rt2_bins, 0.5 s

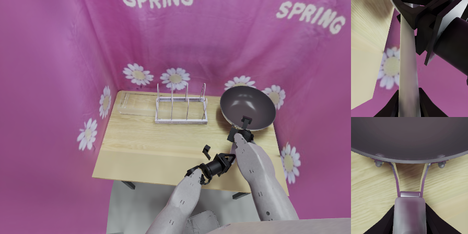R 434 -399 125, 36 -37 -86, -71 -71 1, 30. L 334 -299 168, 13 -98 -17, 14 -15 98, 21. Base. Head -20 58. Camera 177 36 946, 50 -18 -85, -34 -94 0

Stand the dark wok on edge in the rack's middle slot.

0 129 126 133 128 124 127 255 129 126 132 131 125 129 255 128 128 128 128 128
